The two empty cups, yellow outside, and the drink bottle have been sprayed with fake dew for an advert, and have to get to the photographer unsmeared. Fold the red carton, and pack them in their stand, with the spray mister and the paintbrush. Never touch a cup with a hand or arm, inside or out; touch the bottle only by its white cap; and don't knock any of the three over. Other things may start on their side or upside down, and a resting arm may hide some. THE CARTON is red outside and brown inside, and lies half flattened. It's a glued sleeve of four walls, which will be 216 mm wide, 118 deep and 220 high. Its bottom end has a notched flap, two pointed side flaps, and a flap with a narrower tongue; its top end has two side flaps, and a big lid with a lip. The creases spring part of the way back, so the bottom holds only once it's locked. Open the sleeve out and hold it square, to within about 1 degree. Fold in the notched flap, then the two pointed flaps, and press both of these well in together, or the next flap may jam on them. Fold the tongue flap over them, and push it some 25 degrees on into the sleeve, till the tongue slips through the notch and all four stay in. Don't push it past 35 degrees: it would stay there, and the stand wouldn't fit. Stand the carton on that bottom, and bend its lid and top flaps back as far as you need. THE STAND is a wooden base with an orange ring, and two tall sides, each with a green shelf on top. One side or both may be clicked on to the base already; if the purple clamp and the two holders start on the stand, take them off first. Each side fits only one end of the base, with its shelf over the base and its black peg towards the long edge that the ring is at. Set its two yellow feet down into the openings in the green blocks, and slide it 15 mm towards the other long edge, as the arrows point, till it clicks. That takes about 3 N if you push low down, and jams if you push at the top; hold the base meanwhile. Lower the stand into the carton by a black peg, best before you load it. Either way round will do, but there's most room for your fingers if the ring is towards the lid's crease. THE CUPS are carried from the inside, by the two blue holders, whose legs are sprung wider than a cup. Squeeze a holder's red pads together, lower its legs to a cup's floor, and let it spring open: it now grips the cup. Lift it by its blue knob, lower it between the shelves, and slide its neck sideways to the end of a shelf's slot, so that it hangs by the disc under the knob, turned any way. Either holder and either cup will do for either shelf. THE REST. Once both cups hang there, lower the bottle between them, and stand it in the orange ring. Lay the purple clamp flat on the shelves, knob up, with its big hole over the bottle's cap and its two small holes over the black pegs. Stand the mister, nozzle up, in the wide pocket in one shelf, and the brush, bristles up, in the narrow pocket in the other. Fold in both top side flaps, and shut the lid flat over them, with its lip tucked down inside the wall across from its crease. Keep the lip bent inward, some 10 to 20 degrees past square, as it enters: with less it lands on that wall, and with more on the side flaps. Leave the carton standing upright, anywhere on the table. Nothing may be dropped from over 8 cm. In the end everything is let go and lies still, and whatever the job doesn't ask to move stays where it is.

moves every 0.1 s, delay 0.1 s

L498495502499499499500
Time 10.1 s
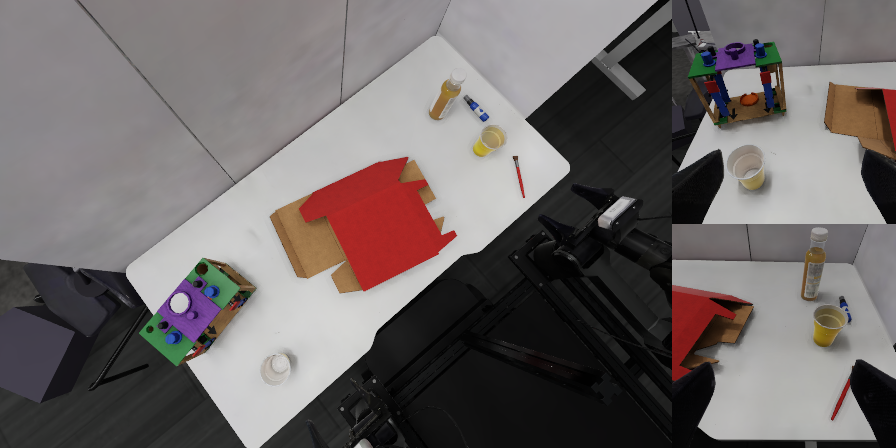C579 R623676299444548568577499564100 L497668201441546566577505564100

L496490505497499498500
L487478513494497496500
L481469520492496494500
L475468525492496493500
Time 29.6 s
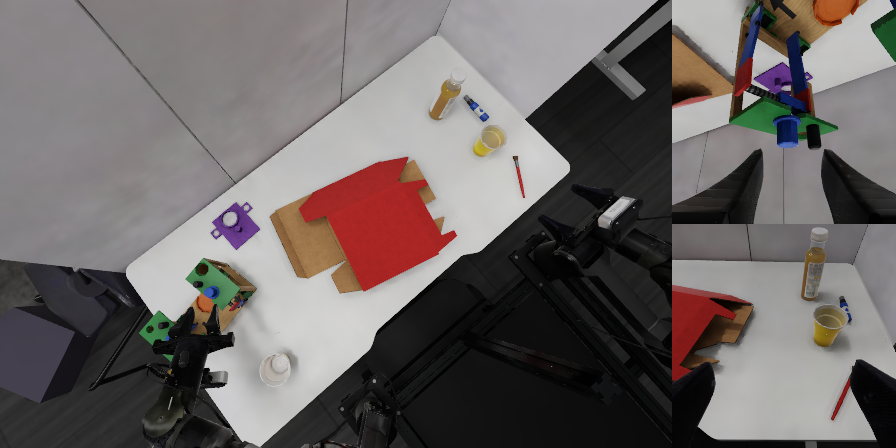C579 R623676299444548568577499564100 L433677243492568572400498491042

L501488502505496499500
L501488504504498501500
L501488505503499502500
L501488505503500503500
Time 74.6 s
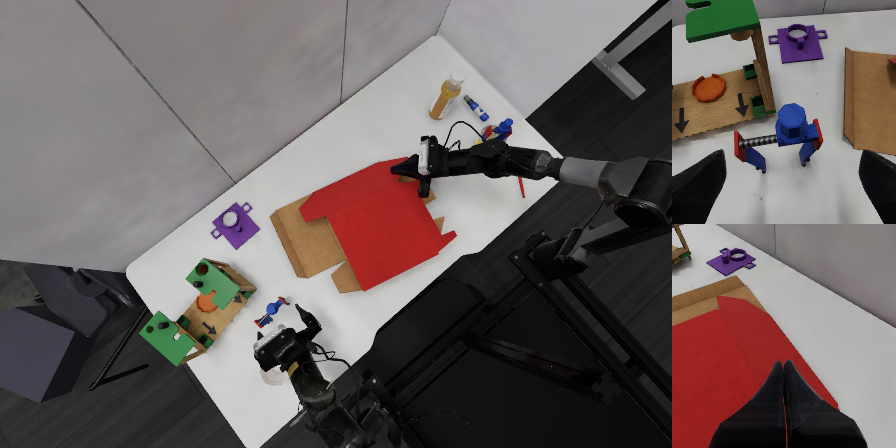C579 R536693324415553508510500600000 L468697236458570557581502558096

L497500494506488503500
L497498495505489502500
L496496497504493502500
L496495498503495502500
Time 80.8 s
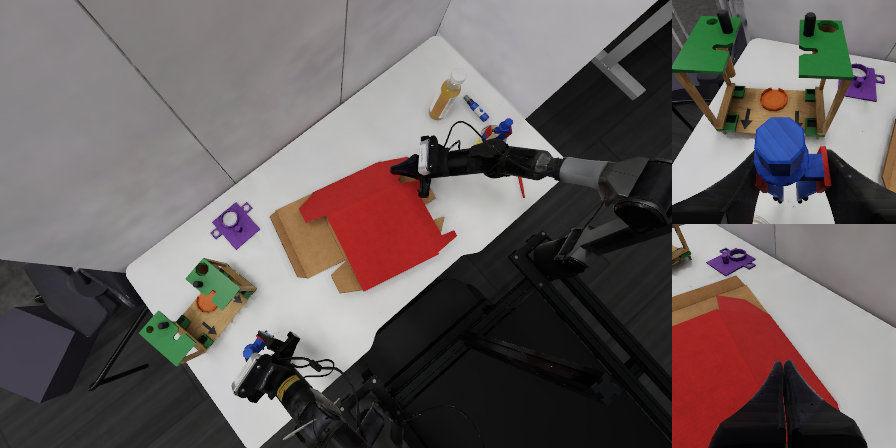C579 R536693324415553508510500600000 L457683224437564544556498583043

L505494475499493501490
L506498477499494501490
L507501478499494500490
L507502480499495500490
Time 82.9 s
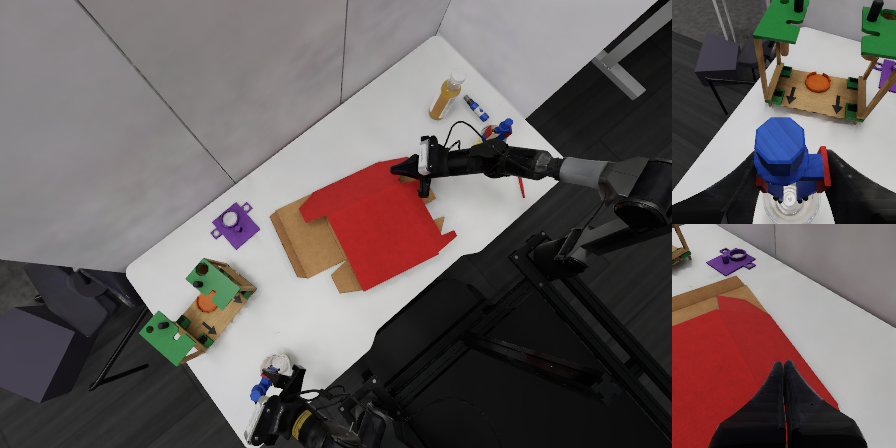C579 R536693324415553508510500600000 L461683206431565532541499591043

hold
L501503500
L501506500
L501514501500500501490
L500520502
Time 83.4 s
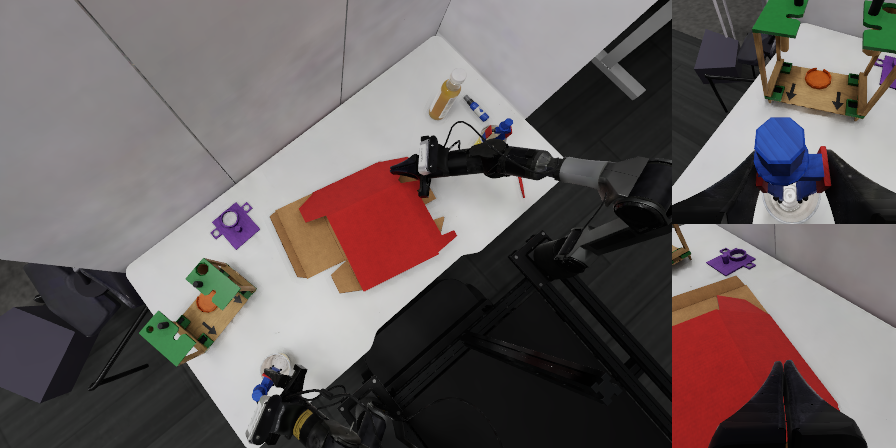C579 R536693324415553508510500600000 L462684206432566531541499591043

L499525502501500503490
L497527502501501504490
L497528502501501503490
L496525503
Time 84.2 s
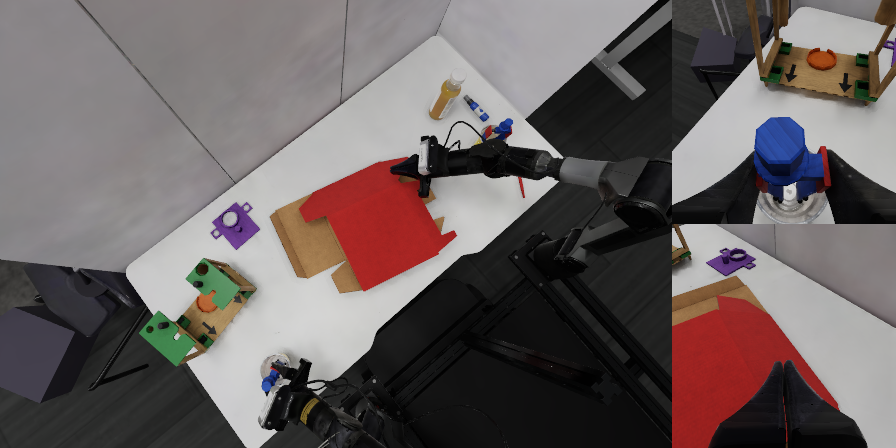C579 R536693324415553508510500600000 L463700206430564532541499591043

L497509502
L497507501
L498507501
L498508501
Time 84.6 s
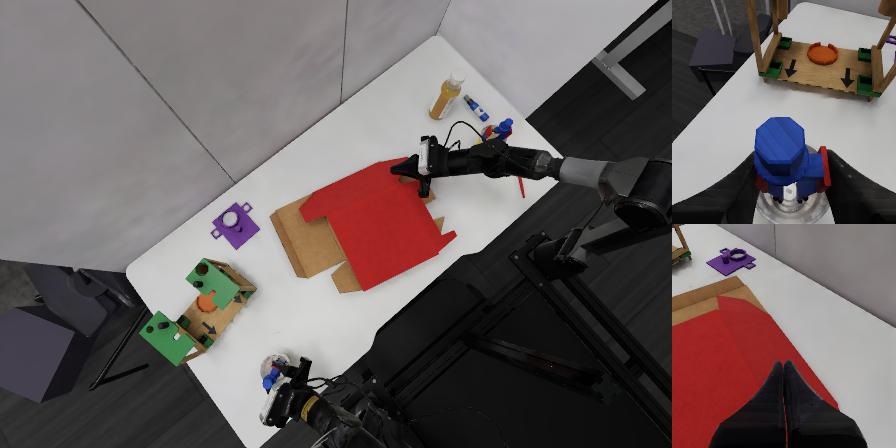C579 R536693324415553508510500600000 L463704206430564532542500591043

L498506501
L498504502
L498504502
L499503502
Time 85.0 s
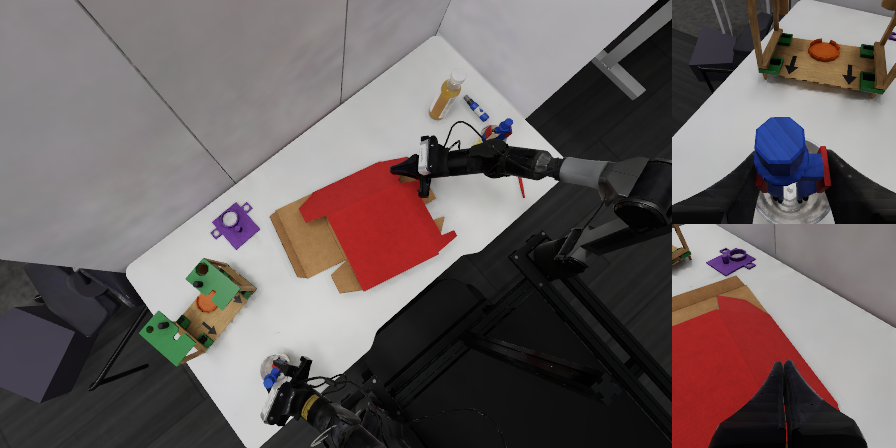C579 R536693324415553508510500600000 L462706206430564532541500591043

L499502501
hold
L499500502
L499500501
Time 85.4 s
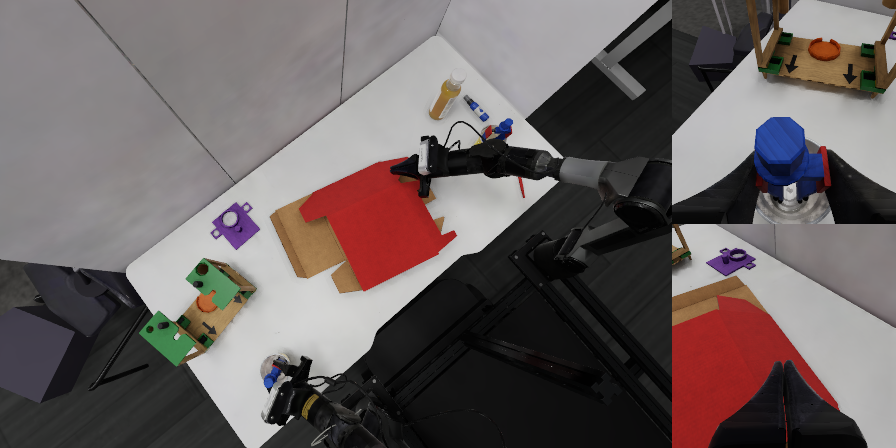C579 R536693324415553508510500600000 L463706206430563532541499591043

L499500501
L499500501500500500514
L499500501500500500507
L499500501500500500505
hold
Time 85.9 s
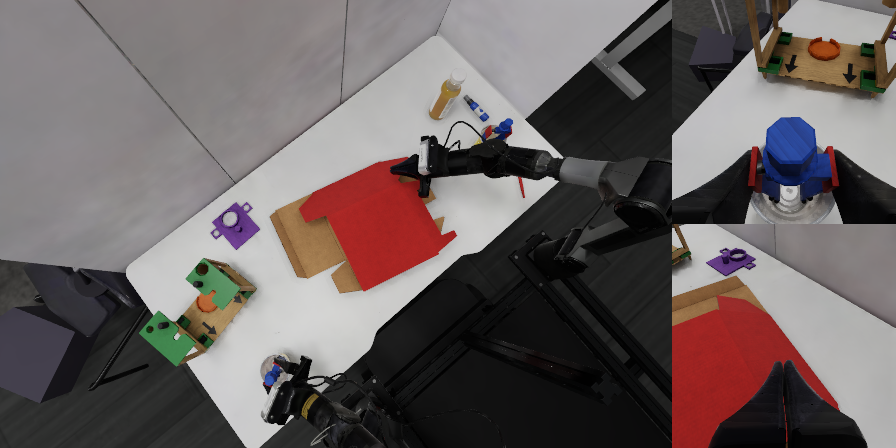C579 R536693324415553508510500600000 L462707206430563532541500591051

hold
hold
L500499500500500500509
L500499500500500500509
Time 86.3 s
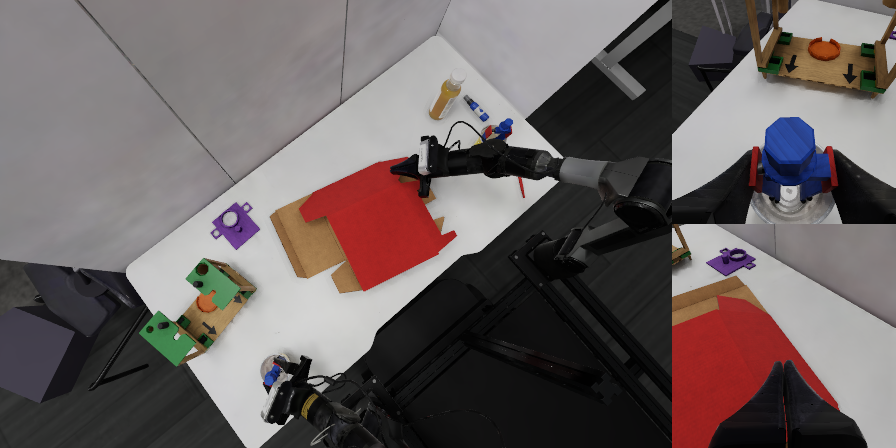C579 R536693324415553508510500600000 L462707206430563532541499591053

hold
hold
hold
hold
L500501500499500500525
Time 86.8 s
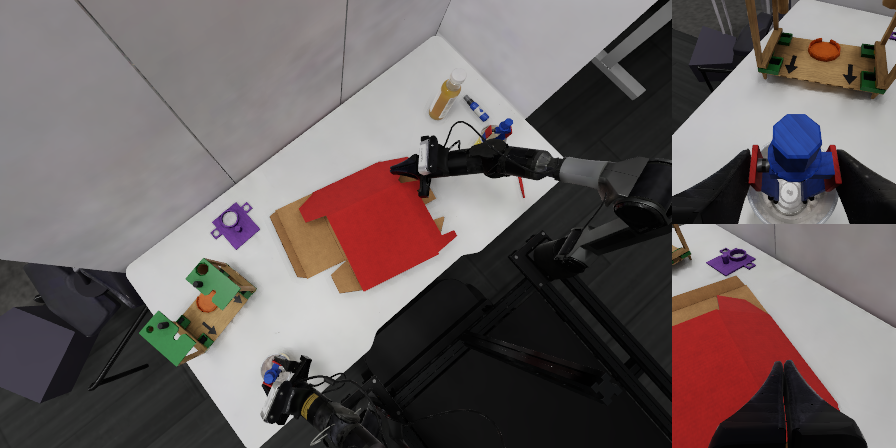C579 R536693324415553508510500600000 L462706206430563532541499591059

L500501500499500500525
L500501500500500500513
hold
hold
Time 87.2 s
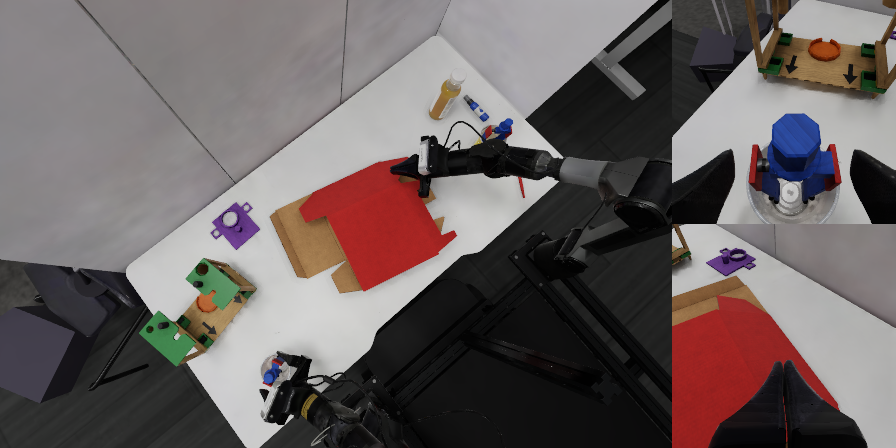C579 R536693324415553508510500600000 L462706206429563532541500591083

hold
hold
hold
hold
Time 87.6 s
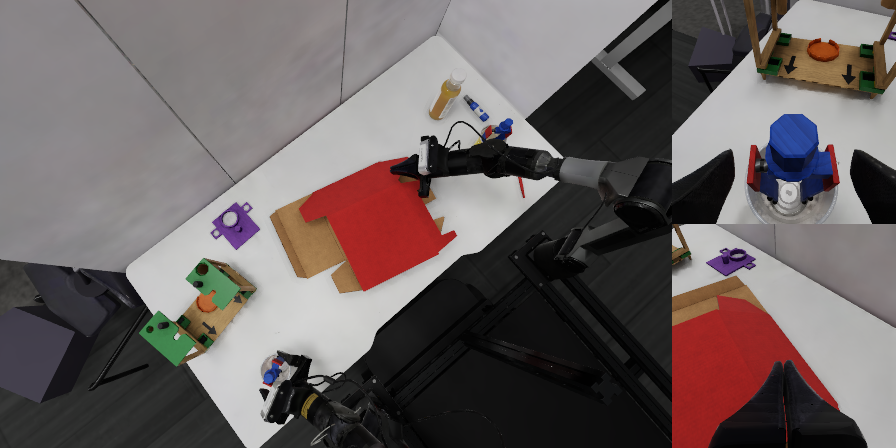C579 R536693324415553508510500600000 L462706206430563532542500591084

hold
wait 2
L504497499
L506494498
L514488494499501498500
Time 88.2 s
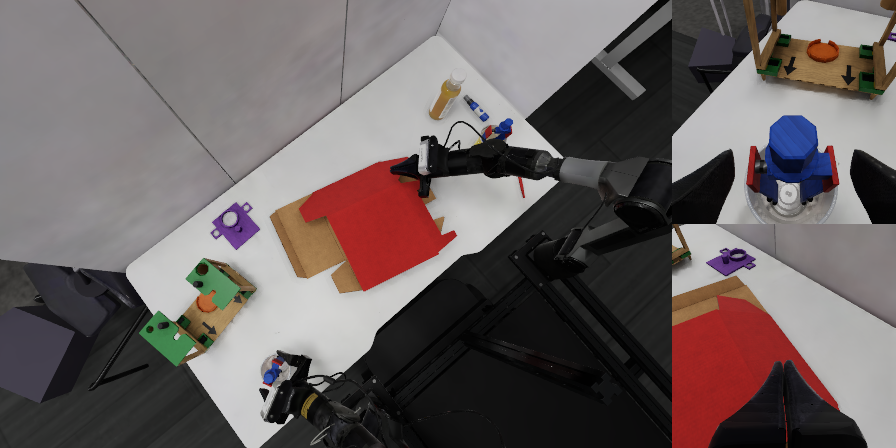C579 R536693324415553508510500600000 L462706206429563533542500591084

L519481492
L523479491500500495500
L525480491500498492500
L526484495503496487500
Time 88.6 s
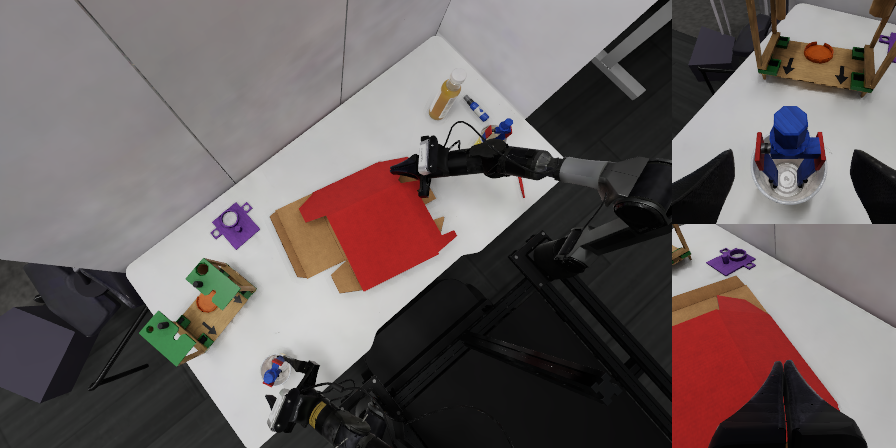C579 R536693324415553508510500600000 L468700204431564533542498591084

L526489499506494484500
L526497507508494481500
L526502513510495480500
L524506519511495480500
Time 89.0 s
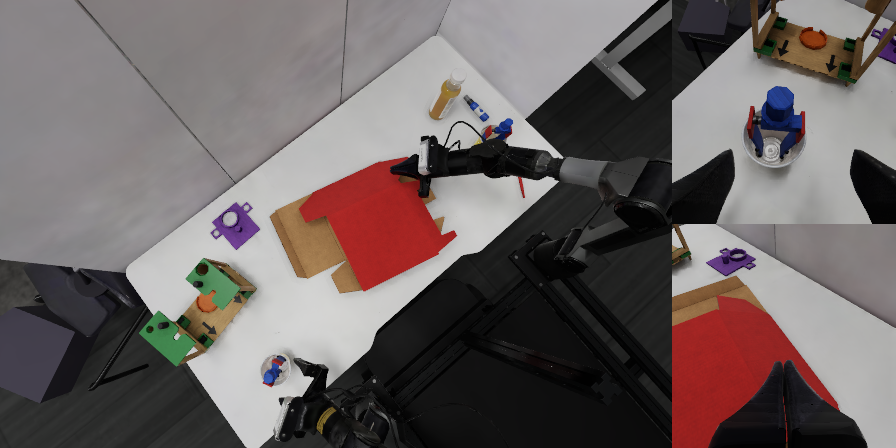C579 R536693324415553508510500600000 L475696204440572534535485593084

L522510523512496480500
L523513528514495479500
L523515531514495480500
L524515533514494480460
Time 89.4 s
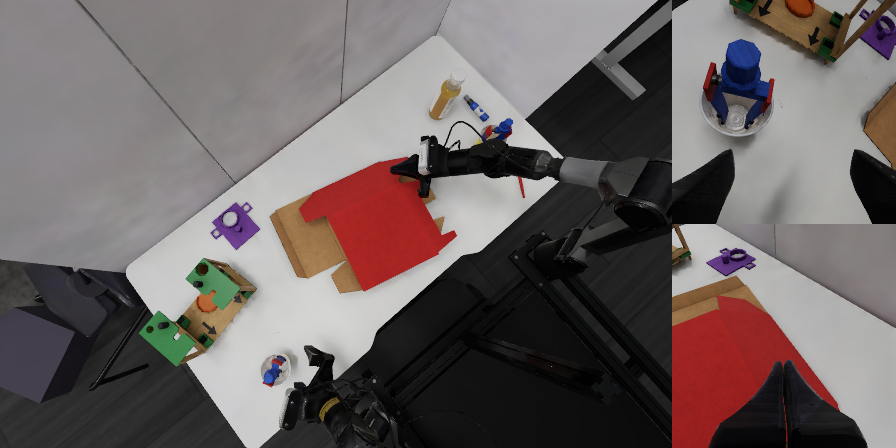C579 R536693324415553508510500600000 L482700212455579541526467591084

L524516534514494480460
L526516534513493480461
L527516534512493480480
L519510523509494486493
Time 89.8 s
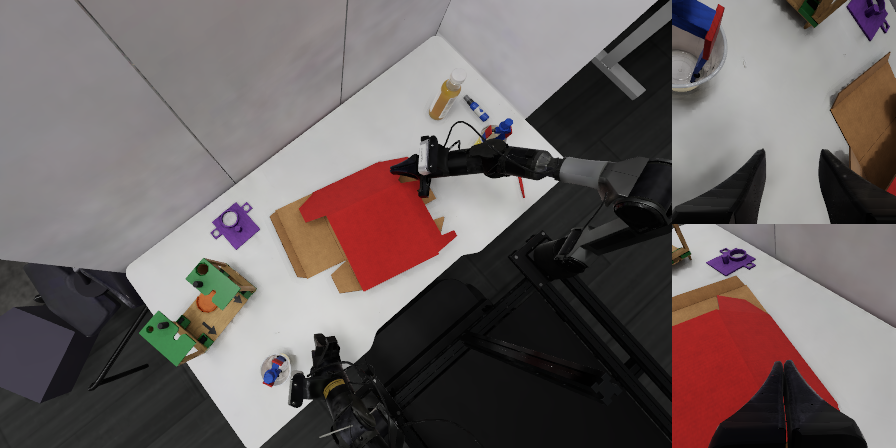C579 R536693324415553508510500600000 L489704222468581550513452587038

L519509524508494487500
L523510527508493485500
L519509523507494487500
L521509523507493487500
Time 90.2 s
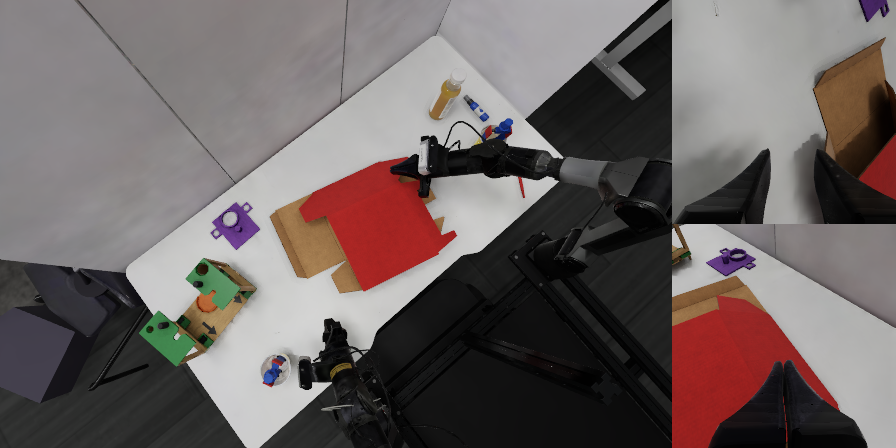C579 R536693324415553508510500600000 L497708232479580556497442581031

L523509523507494487500
L523508522507493487500
L520507517506493489500
L518506513505494491500
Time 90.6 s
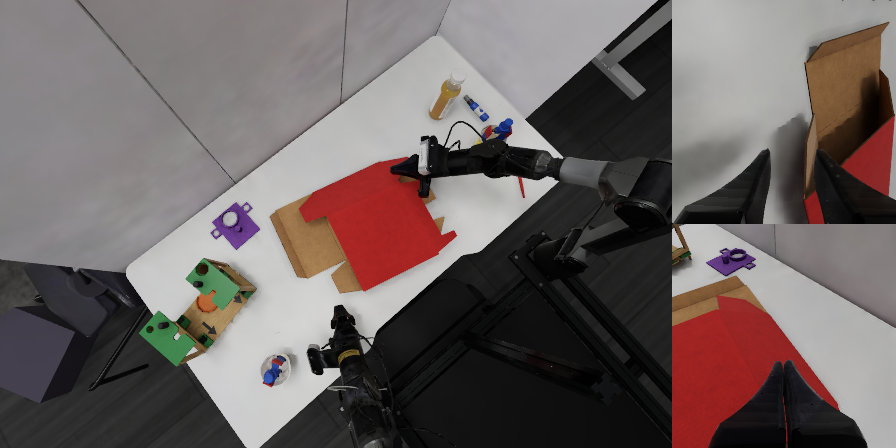C579 R536693324415553508510500600000 L504711239486578561483437576031

L516506510504495492500
L514505508503496494500
L511505506503496495500
L509505503502497496500
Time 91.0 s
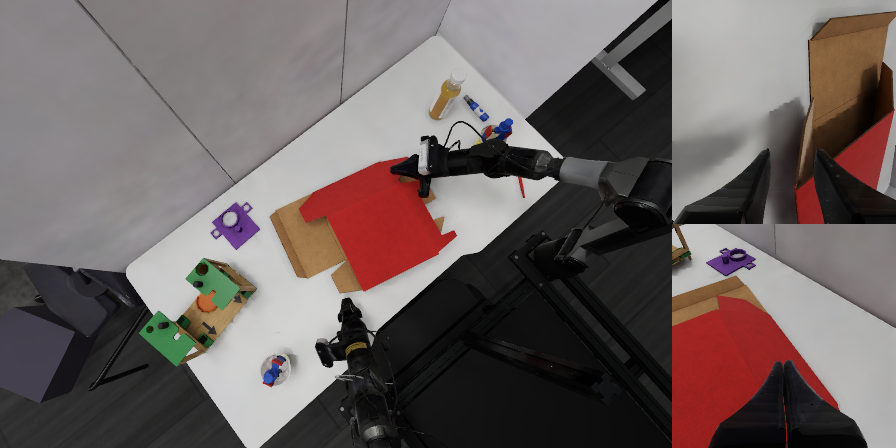C579 R536693324415553508510500600000 L508713243488577563475436573031

L508504502501497496500
L509504502501497496500
L509504502501498496500
L508504501501498497500
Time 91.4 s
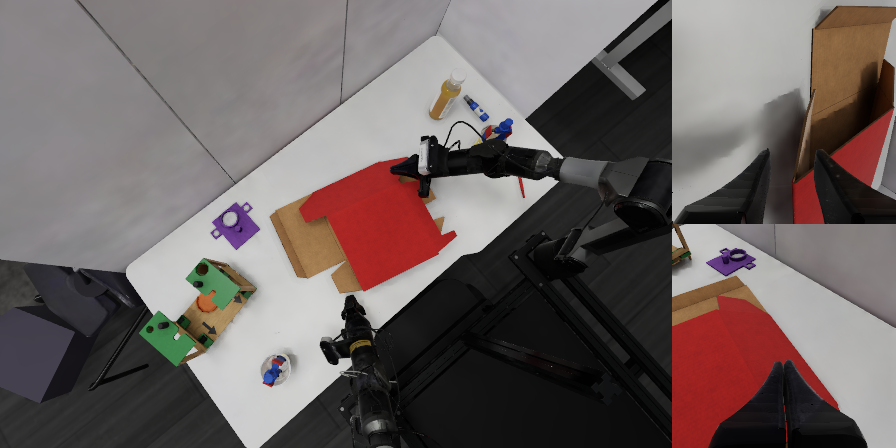C579 R536693324415553508510500600000 L511714245489575565470435570031

L505503499501499497500
L503503498
L502502498
L502502498
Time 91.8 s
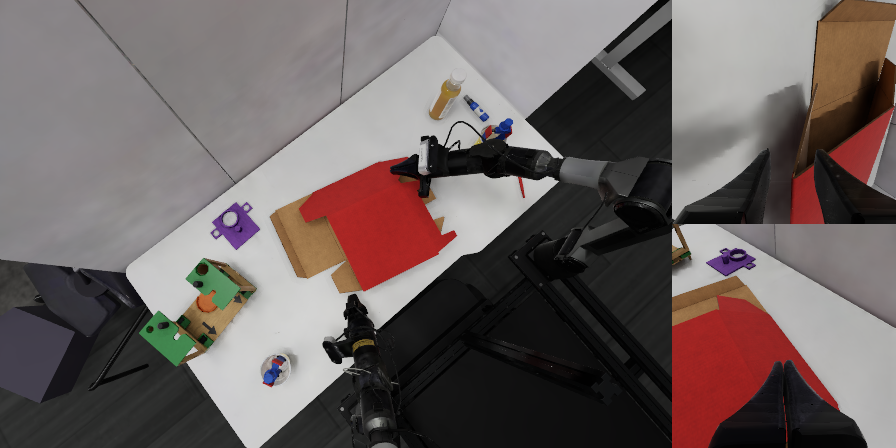C579 R536693324415553508510500600000 L512714245490574566466435568031

L501502498
L501502497
L500502498
L500501498
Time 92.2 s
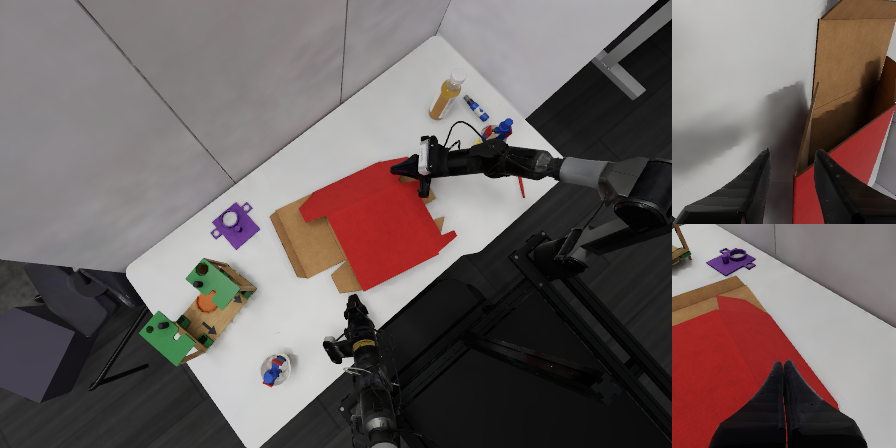C579 R536693324415553508510500600000 L513715245491575566467435569031

hold
hold
L500502502500500501500
L498504505
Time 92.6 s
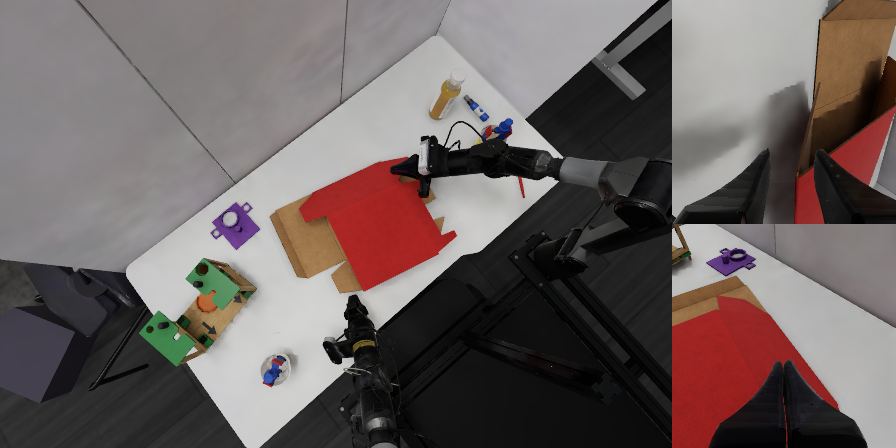C579 R536693324415553508510500600000 L513715245491575566467435569031

L496508512501499502500
L496510518503498502500
L495510523505498502500
L496508526507499502500
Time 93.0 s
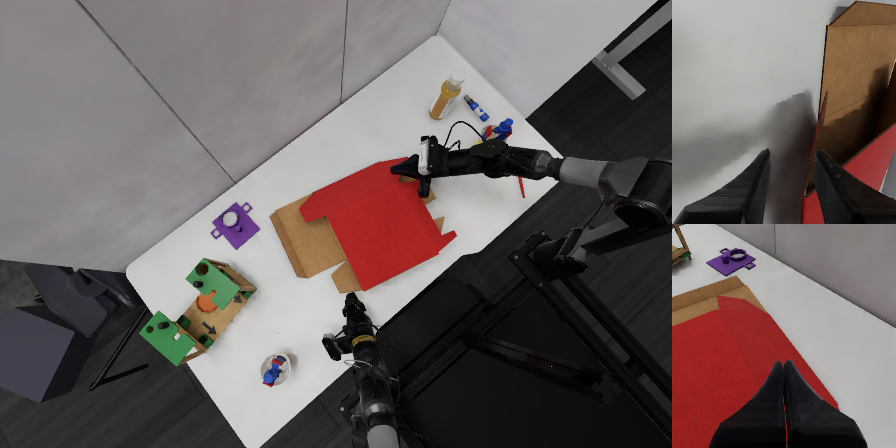C579 R536693324415553508510500600000 L511719247488575564467436569031

L498507525507500502500
L498507523506501501500
L499504518505501501500
L500502515505501500500
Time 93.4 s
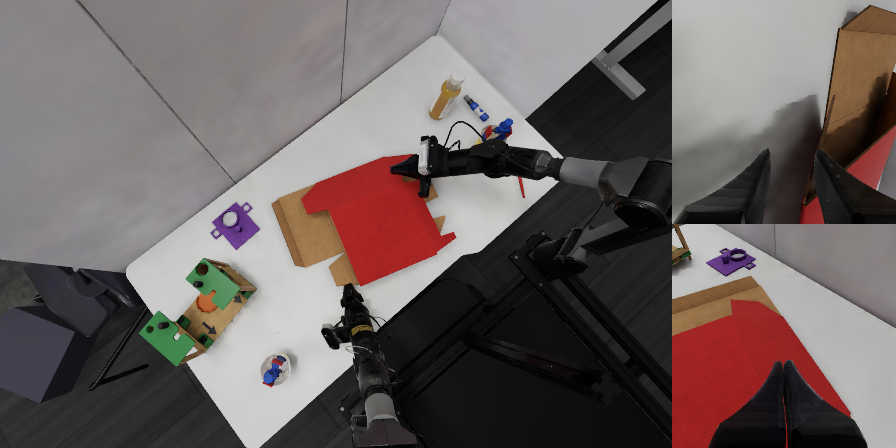C579 R536693324415553508510500600000 L510723252486573567468432567031

L500499510504500500500
L500498508
L500497506
L500497506
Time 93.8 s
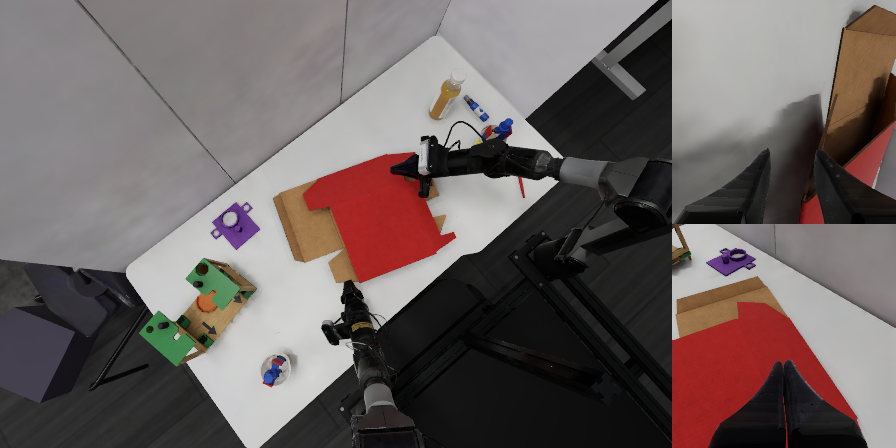C579 R536693324415553508510500600000 L510724254486571569469431565031

L500496506502500500469
L500495507502500500469
L499494507501500500484
L498493506
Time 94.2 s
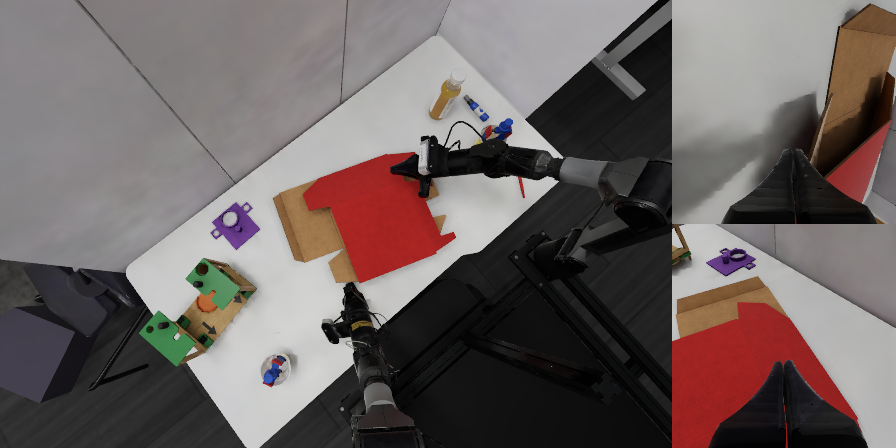C579 R536693324415553508510500600000 L510724256486570570469430564000

L498492506
L497491506499501499500
L496489508496500498500
L496489508492500496500
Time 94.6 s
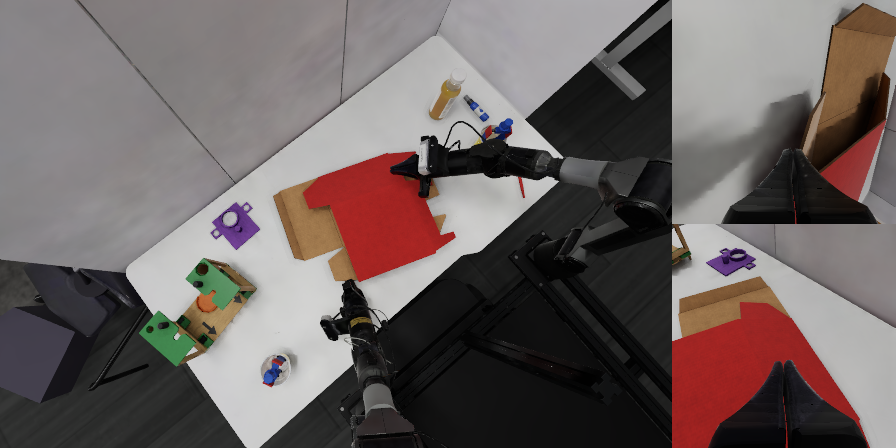C579 R536693324415553508510500600000 L509722258486571569469430565000

L496490507487500495500
L495492506484500494500
L496492505483501492500
L498492505483501491500
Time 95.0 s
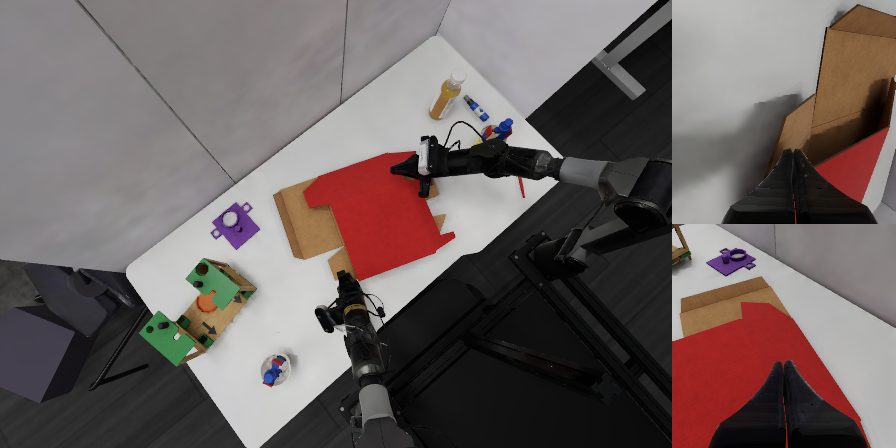C579 R536693324415553508510500600000 L507719262490580560465441573000

L499492505482501491500
L498495505481501491500
L496497504481500491500
L496498504481500490500
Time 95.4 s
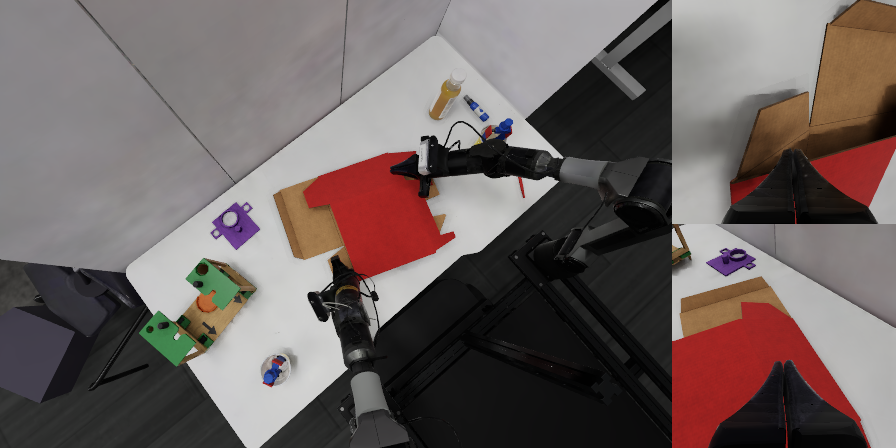C579 R536693324415553508510500600000 L506716265499589545461458582000

L497498504481500490500
L497498504480500491500
L497498504480500491500
L497498503480500491500
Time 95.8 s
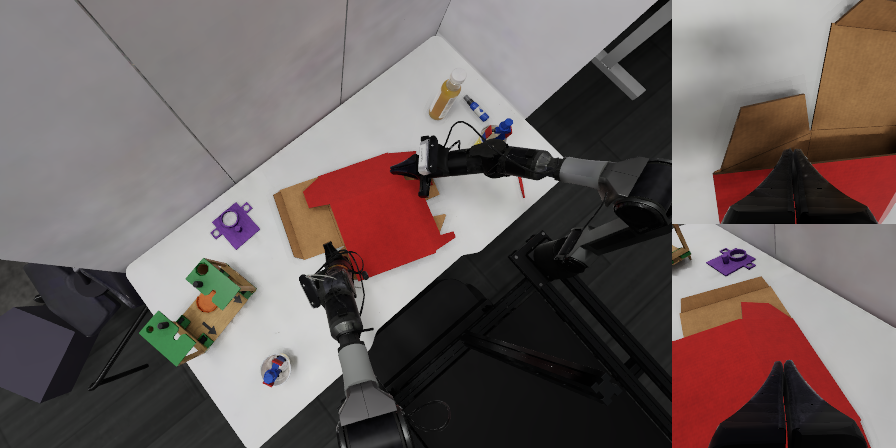C579 R536693324415553508510500600000 L504715270507596527458478588000

L497499502481500491500
L497499502481500491500
L498499500485500493500
L498498497488500494500
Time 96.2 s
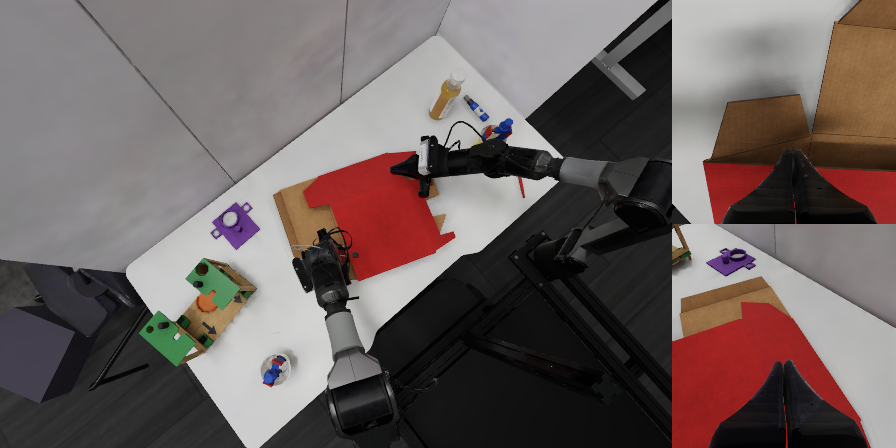C579 R536693324415553508510500600000 L503715273515598511457497590000

L500498495492500497500
L500498495495499498500
L501498495497499499500
L501498495
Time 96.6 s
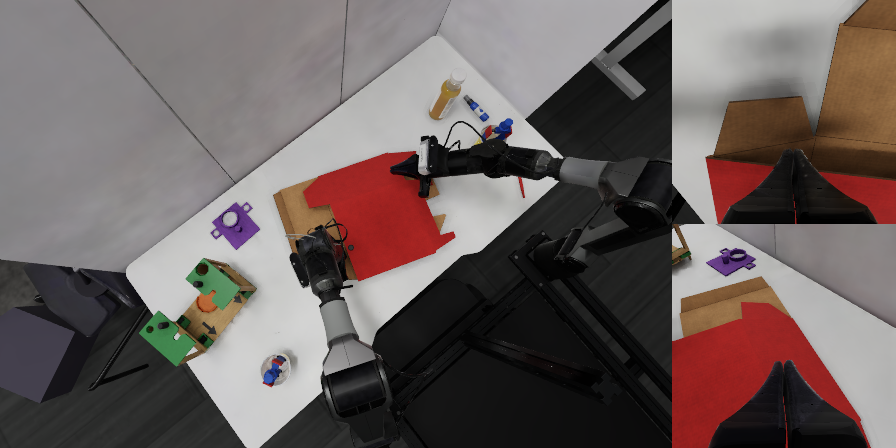C579 R536693324415553508510500600000 L502715273519598502458506590000

L501498494499500500530
L502499493501500501530
L503499491505500503520
L503498492509499505500
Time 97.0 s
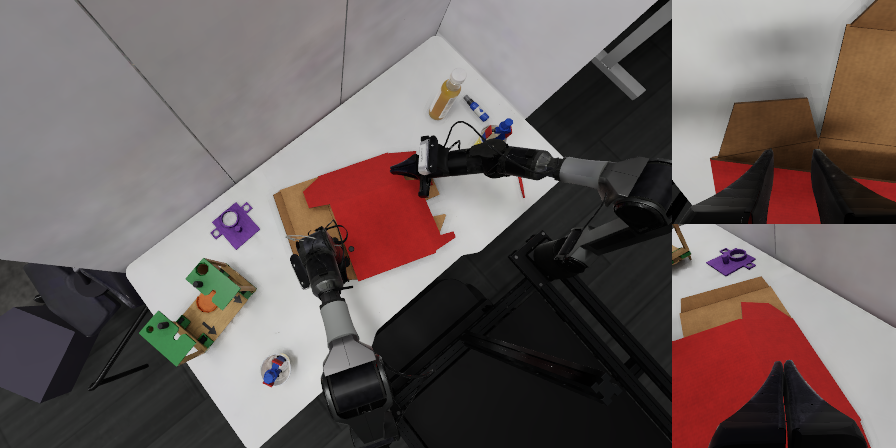C579 R536693324415553508510500600000 L503715272519598501457507590028

L502497495510500505500
L502496497509500504500
L503496498507501503500
L502497499505501502500
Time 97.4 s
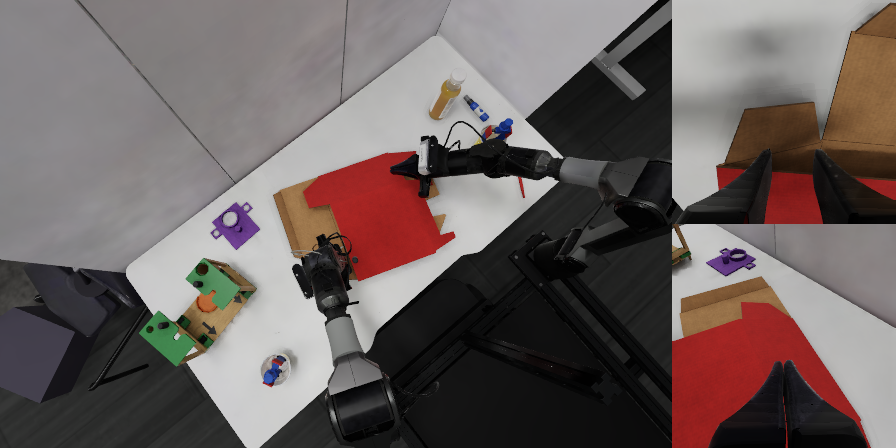C579 R536693324415553508510500600000 L503715270515598509455498589029

L502497500503502502500
L502497500
L502497499
L502497499
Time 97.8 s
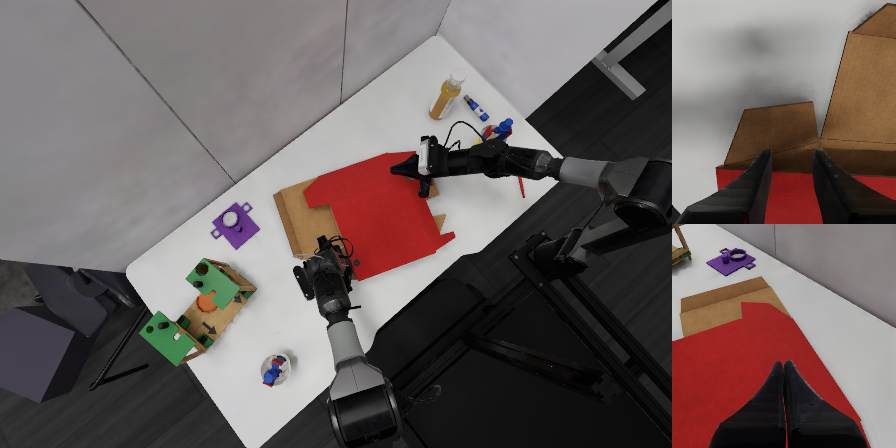C579 R536693324415553508510500600000 L503715269514598512455495589029

L502497500
L501498500
hold
hold
